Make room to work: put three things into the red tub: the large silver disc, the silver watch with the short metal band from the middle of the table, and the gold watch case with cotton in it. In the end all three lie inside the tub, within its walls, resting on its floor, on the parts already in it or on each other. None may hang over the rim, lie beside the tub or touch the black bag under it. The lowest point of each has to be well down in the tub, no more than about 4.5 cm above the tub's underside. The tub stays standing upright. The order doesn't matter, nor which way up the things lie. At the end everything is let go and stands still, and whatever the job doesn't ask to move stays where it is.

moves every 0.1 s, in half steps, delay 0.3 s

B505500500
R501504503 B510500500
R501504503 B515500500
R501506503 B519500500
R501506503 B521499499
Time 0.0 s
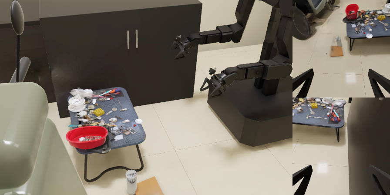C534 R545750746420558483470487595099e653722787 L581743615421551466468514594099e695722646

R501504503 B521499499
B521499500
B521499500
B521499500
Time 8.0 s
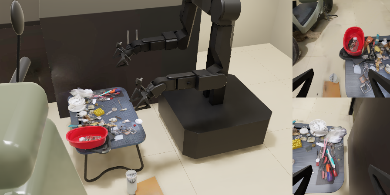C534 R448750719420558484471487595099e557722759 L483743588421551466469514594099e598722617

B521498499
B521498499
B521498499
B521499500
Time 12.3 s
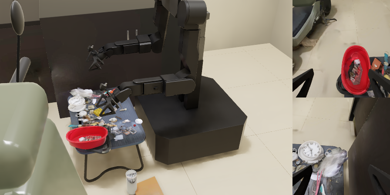C534 R406751708421559485472487595099e515722747 L440743577421552467469514594099e555722605

Re499526504 Le499526496
Re499526504 Le499526496
R497504503e499526504 L499504498e499526498
R499504504e497526503 L499504498e499526498
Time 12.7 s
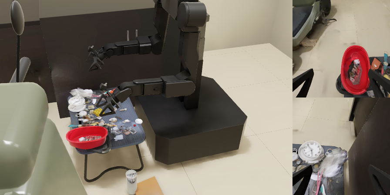C534 R406751707420559485472487595099e515725747 L440744577421552467470514594099e555725605

R499504504e497526503 L499504496e497526495
Re498526501 L499500496e497526495
R498504499e496526501 Le495526496
R498504499e496526501 Le494526498
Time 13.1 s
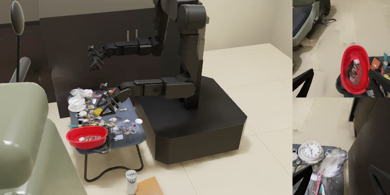C534 R406751707420558485472486595099e515728748 L441744577421552467470514594099e555728605

R499502498e496526501 L498504501e494526498
R498504499e496526501 L499506502e497526497
R500506500e496526501 L499506502e497526497
R500506500e496526501 L498506499e497526497
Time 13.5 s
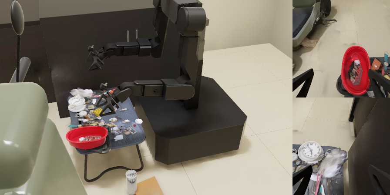C534 R406750708420558485472486595099e515731748 L440743577421551467469514594099e555731604

R500506500e496526501 L498506499e497526497
R500506500e496526501 L500506500e497526497
R500506500e496526501 L502506501e497526497
R500506500e496526501 L500506500e497526497
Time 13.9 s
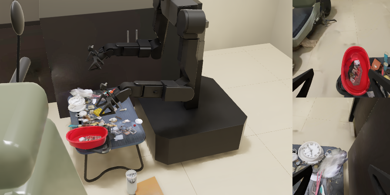C534 R406750707420558485472486595099e514734748 L440743577421551467470514594099e554734604

R500506500e496526501 L500506500e495526496
R500506500e496522501 L501506498e497522497
R499506502e498518499 L501506498e499518498
R502506501e498516499 L502506501e497516497
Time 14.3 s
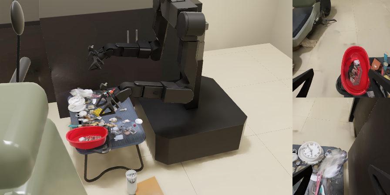C534 R406750707420558485472486595099e514737748 L440743577421551467470514594099e554737604

Re498514501 Le497514497
Re496514501 Le496514499
Re496514501 Le497514497
Re496514499 Le497514497
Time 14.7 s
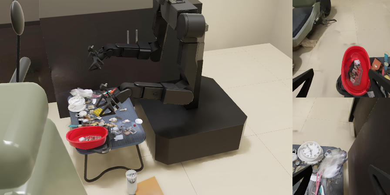C534 R406751708420558485472486595099e513739749 L440744577421551467470514594099e553739603

R502504499e498514499 Le497514497
Re496514499 Le497514497
Re496514499 Le497514497
R501504498e496514501 Le496514499
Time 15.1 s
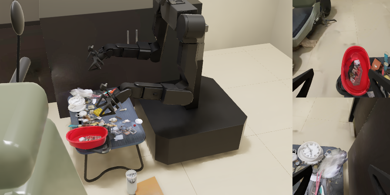C534 R406751708420558485472486595099e513740749 L440744577421551467470514594099e553739603

Re496514501 Le496514499
Re496514501 Le497514497
R502504499e498514499 Le497514497
R502504499e498514501 Le497514497
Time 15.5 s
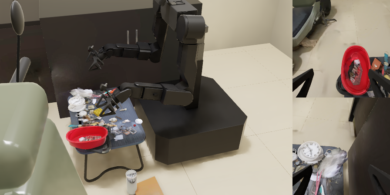C534 R406751708420558485472486595099e513740749 L440744577421551467470514594099e553740603

Re498514501 Le497514497
R502504499e498514501 Le496514499
Re496514501 Le497514497
Re498512501 Le497512497
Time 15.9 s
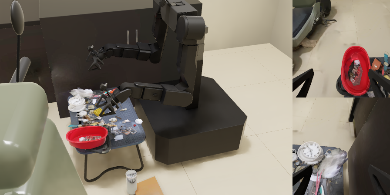C534 R406751708420558485472486595099e513741749 L440744577421551467470514594099e553741603

R502504499e498510499 Le499510498
Re498508499 Le497508497
Re498508499 Le499508498
Re498508499 Le499508498
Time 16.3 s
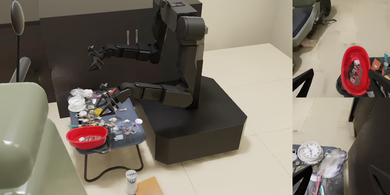C534 R406751708420558485472486595099e512742749 L440744577421551467470514594099e553742603

hold
hold
hold
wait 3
L496502505e499502498
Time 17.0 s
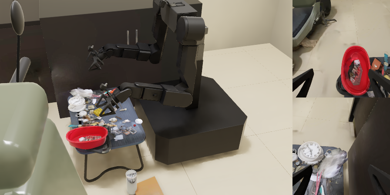C534 R406751708420558485472486595099e512742749 L440744577421551467470514594099e553742603

L492504519504502501500e496500493
L485510542508504500500e494498486
L482518566511508497500e491496483
L484528587514510496500e490494478
L492538598515510492500e489492474
L502554611519512487500e487490473
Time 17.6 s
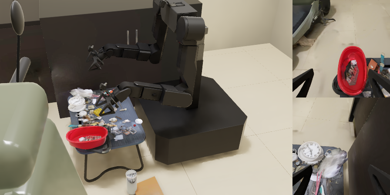C534 R406751708420558485472486595099e512742749 L439744581421553470469509595099e552741601

L514566615520512483500e485490473
L534580617518512476500e483488472
L555594610516508469500e485488473
L575600604512508466500e485488475
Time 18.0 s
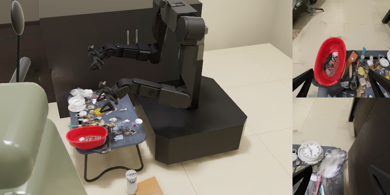C534 R406751708420558485472486595099e512742749 L438753600423561482474496596099e549739596

L591604594509508463500e486490477
L609604576504506459500e487490480
L616596560502504459500e489492482
L616586543499504462500e490492484
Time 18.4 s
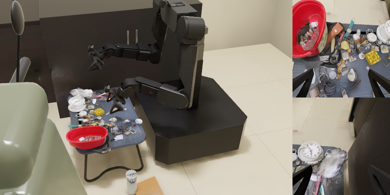C534 R406751708420558485472486595099e512742749 L451771621438578493474488596099e546736590

L607570526495502467500e491494487
L593556516494502471500e492496491
L572540511496502480500e493498494
L543524504495502488500e497500497
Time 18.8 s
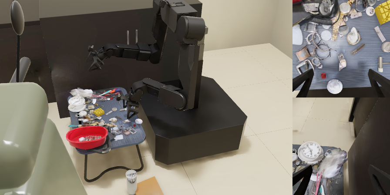C534 R406751708420558485472486595099e512742749 L474789631463593495471494596099e544734586

L516510501e498502499
hold
L499504502
L499504502
